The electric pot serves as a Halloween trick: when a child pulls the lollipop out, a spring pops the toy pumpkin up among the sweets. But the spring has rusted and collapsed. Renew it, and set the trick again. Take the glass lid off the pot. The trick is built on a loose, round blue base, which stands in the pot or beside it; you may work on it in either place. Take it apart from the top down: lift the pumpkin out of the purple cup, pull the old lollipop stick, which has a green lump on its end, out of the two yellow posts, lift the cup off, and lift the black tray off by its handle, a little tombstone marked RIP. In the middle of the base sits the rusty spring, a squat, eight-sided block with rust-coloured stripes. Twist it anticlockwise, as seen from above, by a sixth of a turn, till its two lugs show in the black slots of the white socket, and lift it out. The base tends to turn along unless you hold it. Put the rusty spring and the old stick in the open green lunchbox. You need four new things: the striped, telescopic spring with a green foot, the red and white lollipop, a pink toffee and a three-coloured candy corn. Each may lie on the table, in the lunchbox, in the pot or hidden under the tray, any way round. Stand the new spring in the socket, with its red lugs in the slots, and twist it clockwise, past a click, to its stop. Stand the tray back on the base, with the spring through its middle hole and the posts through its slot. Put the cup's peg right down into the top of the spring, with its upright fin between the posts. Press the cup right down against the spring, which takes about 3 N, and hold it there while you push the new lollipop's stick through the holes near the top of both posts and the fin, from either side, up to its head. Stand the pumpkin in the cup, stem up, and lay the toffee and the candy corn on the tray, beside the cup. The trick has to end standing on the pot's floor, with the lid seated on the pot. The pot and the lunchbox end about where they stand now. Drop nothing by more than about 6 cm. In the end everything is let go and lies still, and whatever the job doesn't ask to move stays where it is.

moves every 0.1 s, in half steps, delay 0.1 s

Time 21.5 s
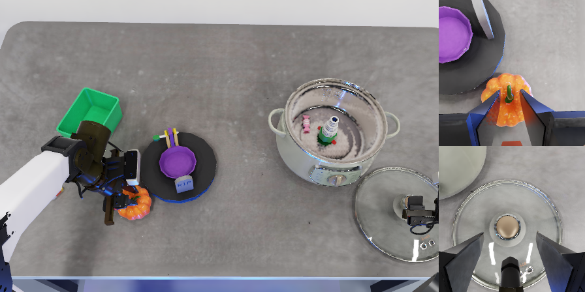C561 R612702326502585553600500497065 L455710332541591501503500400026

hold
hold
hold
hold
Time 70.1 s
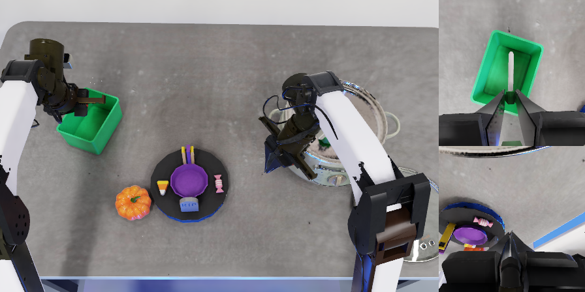C561 R527695342462589476554501416000 L421692380503593537600498497014

L493504506
L494504504
L494504504
L494504504
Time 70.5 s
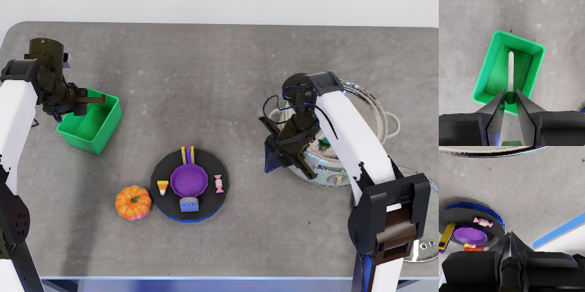C561 R527695342462589476554501416000 L420692380502593536600498498014

L496504505
L498502504
hold
hold
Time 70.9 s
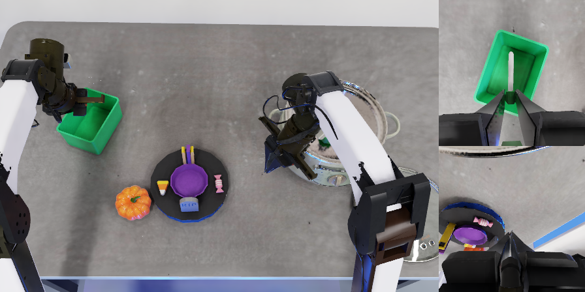C561 R527695342462589476554501416000 L419693381501593536600499499014

hold
hold
R495500502505486494538 L496516500487502499490
R489500506511472490538 L490532502472506498490
R488504508513462486527 L486546496460510497490
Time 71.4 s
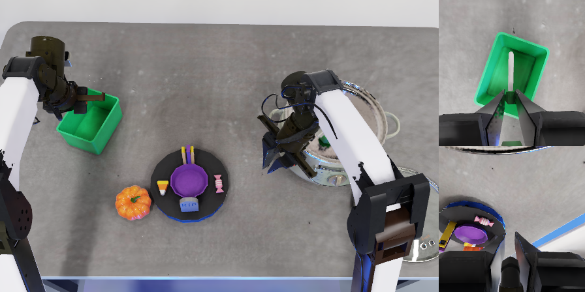C561 R526694343464590477558502418021 L419694382501594534600500499014

R492508507514462484507 L486548487457512498490
R496508509514462484500 L490554484459512498490
R494506508516462485500 L490560484461510499490
R492506507516462485500 L494560484472506498490
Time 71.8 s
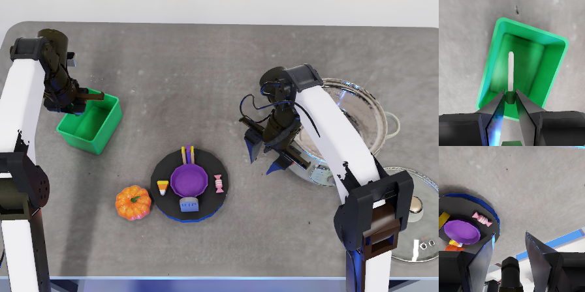C561 R523694344477595479576504435038 L416703384502599511600499494014

R493506510516462485500 L498554481484504497490
R495506511514462484500 L499542493495502497490
R495506511514462484500 L500538500
R492506512517462488500 L500536500
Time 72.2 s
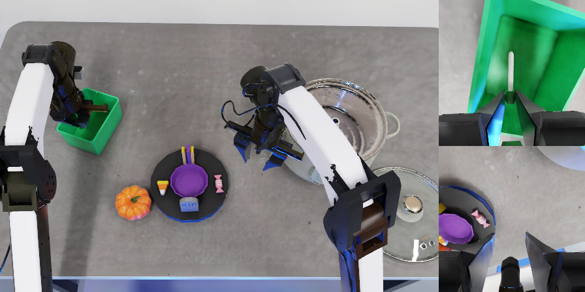C561 R521694346489598485590503456038 L416714381502600500600498492014

R489506515519462491500 L499536502
R484506519522462495500 L499524502
R482500520523462498500 L500512500
R482500520523462498500
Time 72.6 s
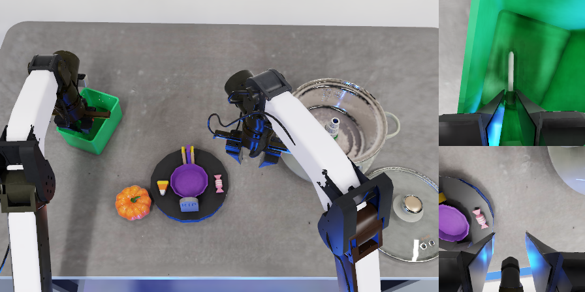C561 R518695347496600494598502479038 L416721382502600501600498492014

R484500521522462499500
R484500521524462500500 L501496498501502498514
R484498521524460500500 L501496498499502497510
R483496523525460498500 L501498498499500497507
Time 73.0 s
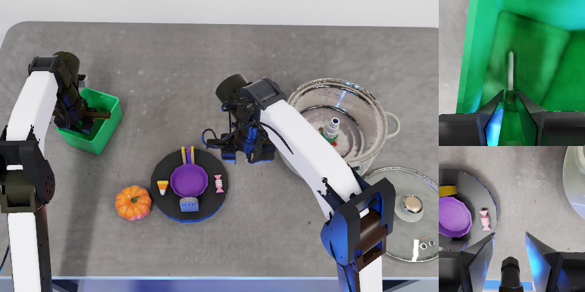C561 R515695349497600505600503504038 L416721382503600501600498492019

R481498522525462498500
R482498520523462502500 L498480495
R481498522523462506500 L500456496
R481496522523460508500 L497440496
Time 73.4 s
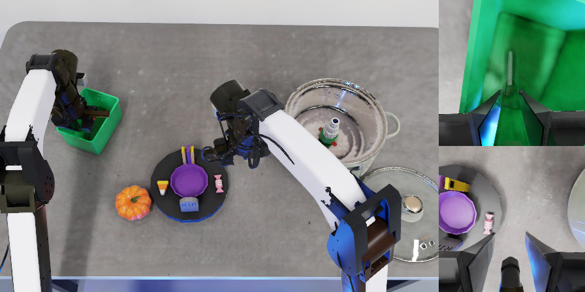C561 R512695351494598516596501529038 L416718382503600502600497492023

R476494522523460513500 L499440493
R475494519520464514500 L500438491506500501500
R477494520518466513500 L500434491515500500500
R481496518515474511500 L501438503520500500500
